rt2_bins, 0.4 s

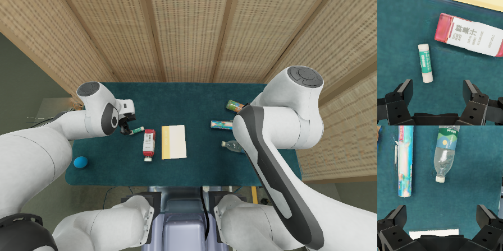R 340 -252 328, 2 2 -100, -100 1 -2, 85. L 414 290 178, 0 -1 -100, -97 -26 0, 61. Camera 132 -15 888, 37 -2 -93, -1 -100 1

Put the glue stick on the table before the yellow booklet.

0 128 128 128 128 128 128 0 135 131 106 127 127 137 72
